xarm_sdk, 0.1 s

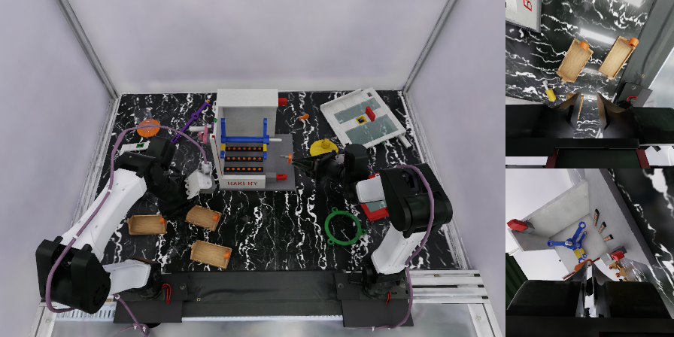R 356 -118 104, 61 71 -35, -51 1 -86, 8. L 177 217 135, 1 -43 -90, -96 -25 11, 32. Camera -183 11 959, 52 1 -86, 0 -100 -1
right.set_servo_cartesian([355.7, -118.1, 103.9, -112.4, 21.6, -49.5])
right.set_gripper_position(78)
left.set_servo_cartesian([177.5, 216.8, 135.3, 173.0, -24.4, -72.6])
left.set_gripper_position(320)

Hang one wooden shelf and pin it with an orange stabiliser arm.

right.set_servo_cartesian([355.8, -118.1, 104.1, -112.3, 21.6, -49.5])
right.set_gripper_position(0)
left.set_servo_cartesian([193.7, 218.1, 115.6, 179.2, -19.8, -89.9])
left.set_gripper_position(315)
